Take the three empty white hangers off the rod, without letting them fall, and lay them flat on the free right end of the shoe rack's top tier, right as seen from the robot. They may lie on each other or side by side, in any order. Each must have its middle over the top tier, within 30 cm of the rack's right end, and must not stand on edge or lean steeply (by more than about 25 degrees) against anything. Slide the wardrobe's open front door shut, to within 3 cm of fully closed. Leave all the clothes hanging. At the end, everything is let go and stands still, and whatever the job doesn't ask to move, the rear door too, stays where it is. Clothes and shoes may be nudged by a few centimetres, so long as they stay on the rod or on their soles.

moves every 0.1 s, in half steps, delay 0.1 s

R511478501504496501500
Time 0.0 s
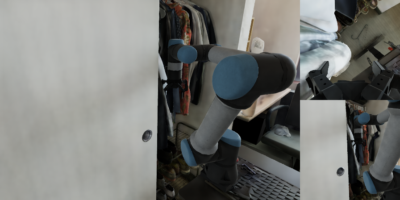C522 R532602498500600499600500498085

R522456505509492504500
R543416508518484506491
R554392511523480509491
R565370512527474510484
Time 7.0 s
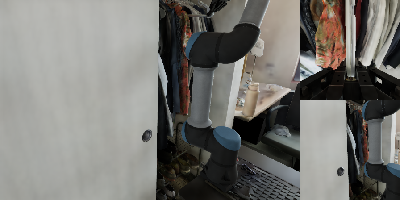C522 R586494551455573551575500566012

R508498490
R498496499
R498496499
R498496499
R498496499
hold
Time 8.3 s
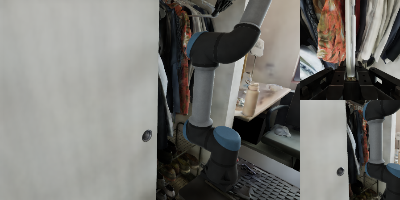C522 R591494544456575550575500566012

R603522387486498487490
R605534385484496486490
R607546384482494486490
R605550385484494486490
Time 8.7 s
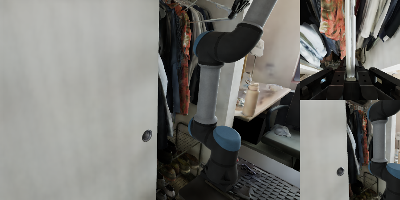C522 R611500521463583541574500568012

R607562392483492482490
R607572401480490478490
R603596428476486469490
R599614452474482461490
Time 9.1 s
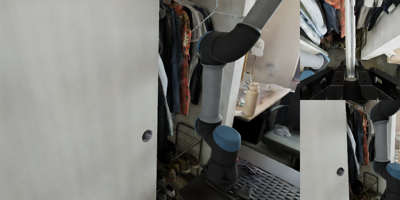C522 R629511504471591530570499571012

R577632493480478454490
R556636517486474452490
R527642549494470452490
R514642563496470453490
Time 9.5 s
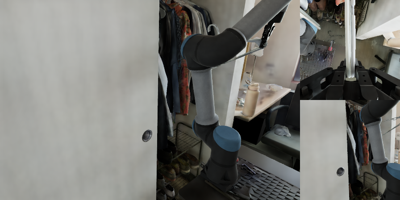C522 R643535503495598517557489581012

R503642569501470456490
R503642567504470458490
R502644564510470458490
R501646562515470461490
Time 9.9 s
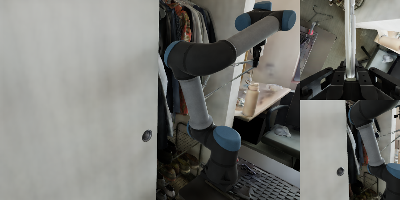C522 R644565517522595521532472590012

R500648556520472464490
R500650556520472466490
R496646557523472467490
R490644558524472471490
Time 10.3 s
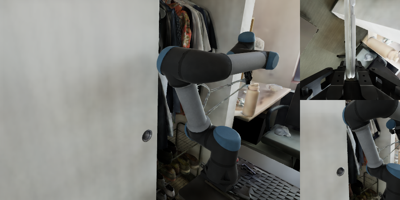C522 R645593528538584539508456589012

R485638562523474476490
R479638565523476478490
R474630569522478480490
R468626570522478482490
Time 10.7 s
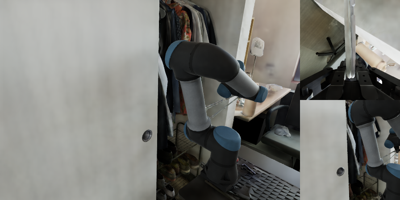C522 R642614538542572555488444582012

R460616576522482488490
R451614583523484492490
R438602590524488498490
R431596594525488500490
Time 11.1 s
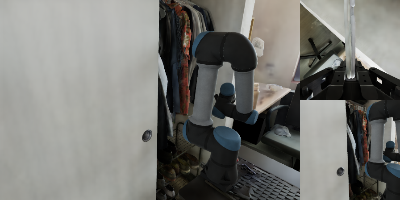C522 R633638554540557571474433569012

R425586595524490504490
R426584597524492504490
R426582597524492506490
R426584597524492506490
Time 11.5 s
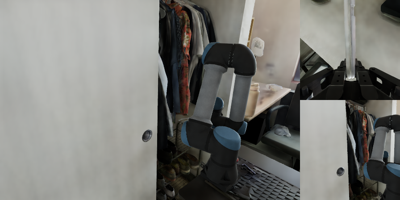C522 R620652572535546582472422555012

R429586593524492506490
R432588588524494506490
R443594574525494508490
R452598564524494512490
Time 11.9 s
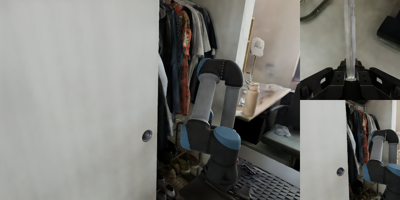C522 R607668588529533590473413540012

R463602551524496512490
R464602546524496512490
R474608529524496512490
R481610515522496515490
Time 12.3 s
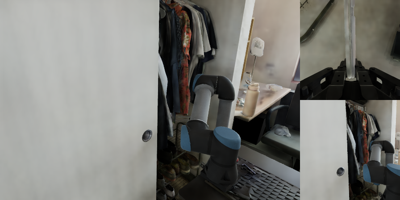C522 R601685597524520595479406525012

R492612494520498515490
R498610484519500516490
R506608474516502514490
R509604471516502514490
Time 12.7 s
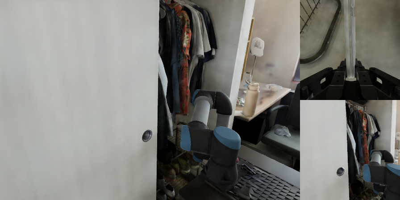C522 R601705595522510597488402513012

R514598465514504513490
R517592463514506513490
R517574469509506510490
R512558474506504509490
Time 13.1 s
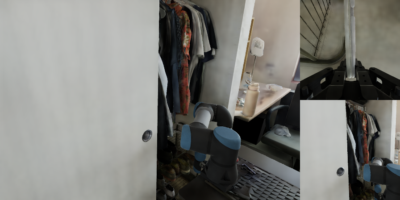C522 R604721589525503597496400504012

R507530486
R502516493
R501504498
R500504498
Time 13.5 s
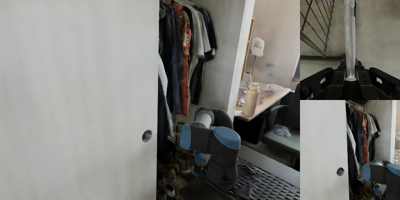C522 R605724587525502597498400503012

R500504498
R500504498
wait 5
R500516500
R500532500
R500546498502502501490
R500548498
R498544499
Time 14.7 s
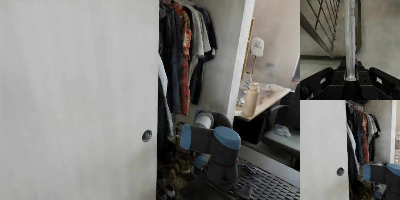C522 R605731587526502597499400502012

R498538499
R498522499500500500536
R500510498500500500536
R500502500500500500536
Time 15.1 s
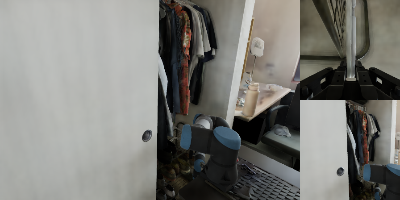C522 R604736587526501597499400502022

R500500500500500500525
R500500500500500500514
hold
hold
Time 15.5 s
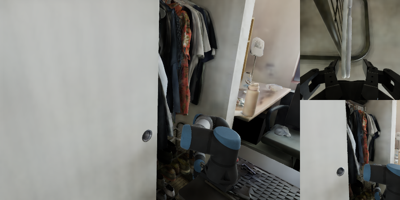C522 R604736587526501596499400502048

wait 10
R518498491500510500500
R538498480500522500500
R551486473502528501500
R547472476504526501500
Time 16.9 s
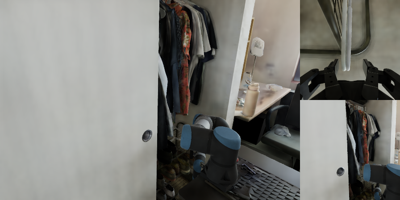C522 R610736584536501593499400502048

R529432493507514502500
R512402507509504502500
R499364521513496503500
R498348523515496502500
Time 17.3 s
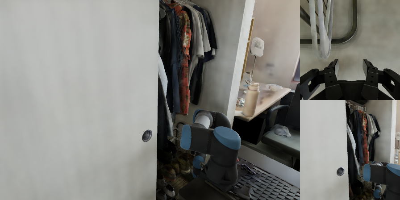C522 R613721584541497591501400497048

R498334523516496504500
R497334519516496504500
R496336516514494507500
R495336512514494507500
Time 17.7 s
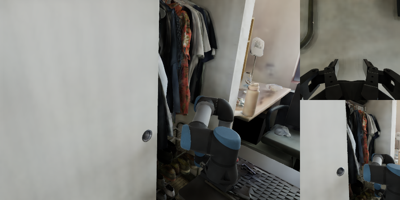C522 R613691587539490591504401487048

R496336507510494508500
R497336505508496506500
R497336497504496509500
R496336491503496512500
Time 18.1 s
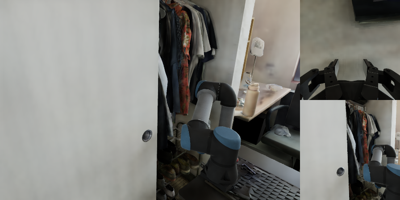C522 R612661588537487592509402482048

R493338479498494517500
R491342473494494518500
R490344459489492521500
R488346453485492522500
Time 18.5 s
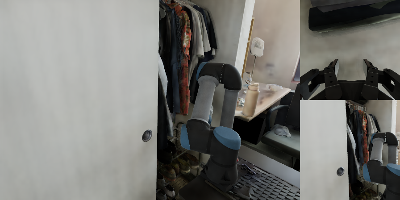C522 R611633583534494594521403486048

R484348446482492525500
R482350445482492525500
R475352442482492525500
R471354441481494523500
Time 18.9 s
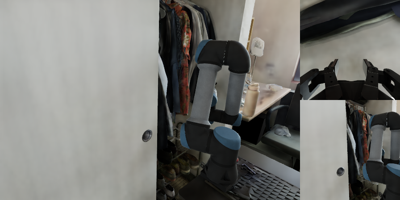C522 R607606574529512595537407500048

R462362441479494524500
R458368441479496524500
R450374441477496524500
R443374440477496524500
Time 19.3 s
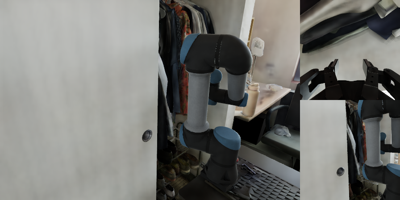C522 R601584564524527593550414512048

R435374438477496524495
R430372435476496527495
R427370434473496525493
R427370434474496527500
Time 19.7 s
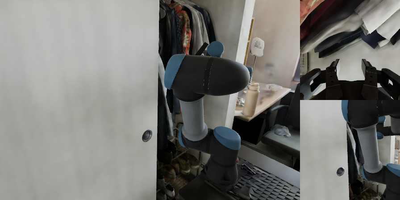C522 R588559552514548587564429529043

R426372436473496525500
R425372439474496527500
R418376447474496527500
R413382452476496527500
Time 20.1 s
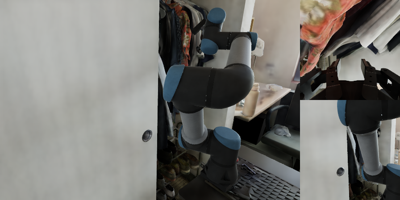C522 R576538542504562579573444540041

R408392464476494527500
R406396470476494527500
R402402482476494529500
R400408486476496527500
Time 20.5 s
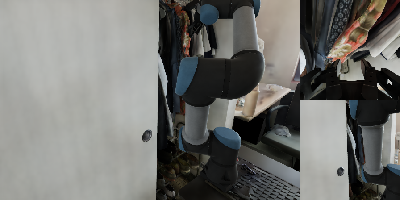C522 R559518535490572568579464549041

R399412493476496527500
R398414495478494526500
R406422497480494526500
R415430497481494523500
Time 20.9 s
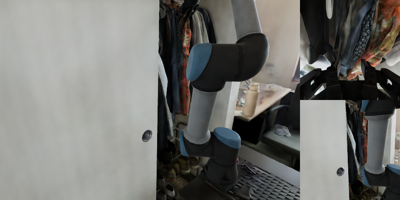C522 R538499533473579555582489556041

R437450497486498516500
R452464498490498511500
R477484498495500505500
R490492501
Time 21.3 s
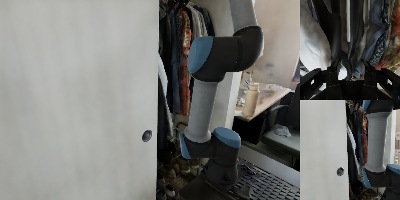C522 R529491533466580549582499558041

hold
hold
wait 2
R489508513495498497500
R476514529492498494500
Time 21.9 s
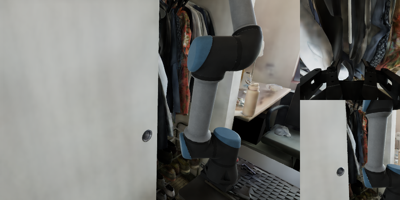C522 R529491533466580549582500558041

R466520546490500492500
R463522551490502492500
R466520552490500494500
R465516550492500494500
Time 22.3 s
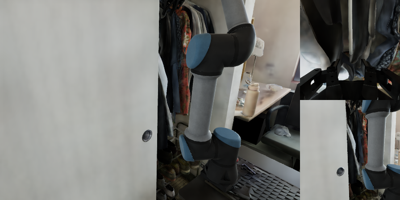C522 R523495541469584544582500558041

R473512540495500497488
R475510533495500497488
R488506518498500499460
R494502510500500498470
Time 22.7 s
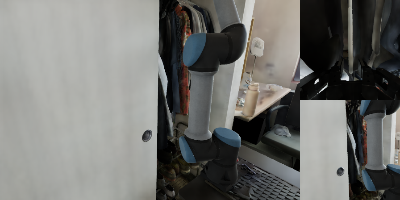C522 R518497548471587540581500558029

R500500500500500500471
R500498500500500500487
R500500500500500500493
R500500502500500500493
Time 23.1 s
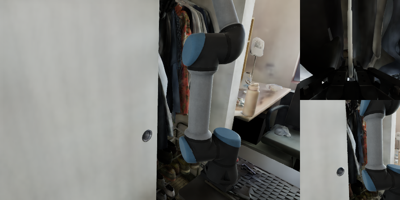C522 R518497548471587540582500558006

R500500500500500500493
hold
hold
hold
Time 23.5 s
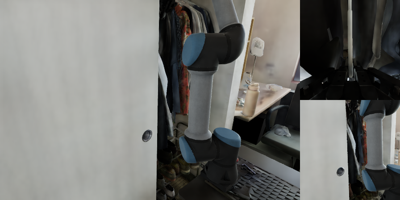C522 R518497548471587540582500558006

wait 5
R497492505502500501493
R494484510505500503493
R492482510507500504493
R494486510507500504493
R499490502505500505493
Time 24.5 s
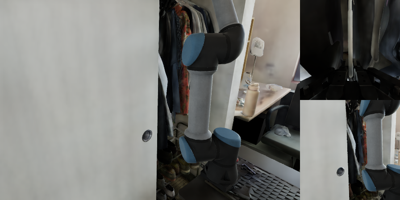C522 R517494549470585543582500558006

R505490495
R513490484
R515488480502500501493
R526488463
